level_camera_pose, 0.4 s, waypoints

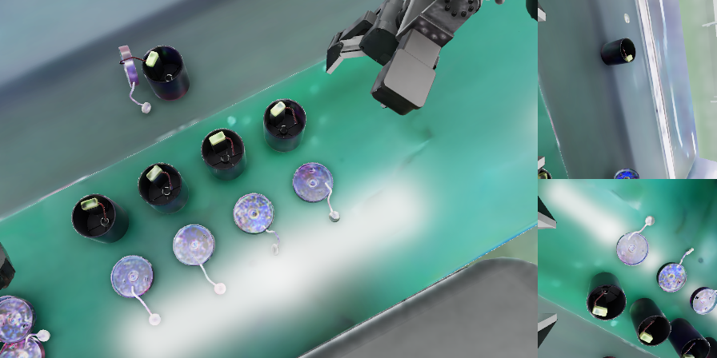R 117 635 276, -34 93 -13, -86 -25 45, 77. L -371 619 63, -18 57 80, 98 3 20, 107. Camera 786, 0 97 23, 100 0 0
R529659319466593487414475545077 L407655266482557580598503520107

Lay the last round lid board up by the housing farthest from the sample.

R529657320464592488416473548078
